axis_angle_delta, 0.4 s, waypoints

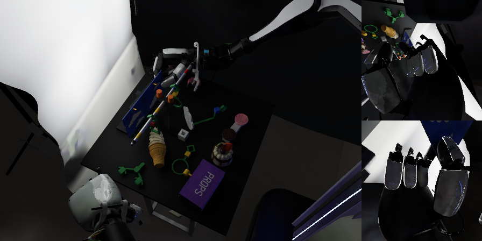R 576 -99 93, 13 98 18, -99 12 4, 3, tips 36 85 67, 38 56 72, 22 74 7, 37 72 -7, 50 71 -23. L 457 321 202, -16 -55 -82, 95 -30 1, 16, tips 25 -91 76, 25 -49 77, 19 -76 9, 34 -74 0, 49 -77 -18. Camera 273 443 832, 21 -50 -84, -92 -40 0

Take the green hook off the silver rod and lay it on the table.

right rotation: -0.34 0.14 -0.93 0.1; gripper: 2.1; thumb: 0.0 0.6 0.2; index: 0.0 -0.5 0.2
left position: 0.0 0.1 0.0; rotation: -0.74 -0.41 -0.52 0.2; gripper: 2.1; thumb: 0.0 0.1 0.0; index: 0.0 -0.1 0.0
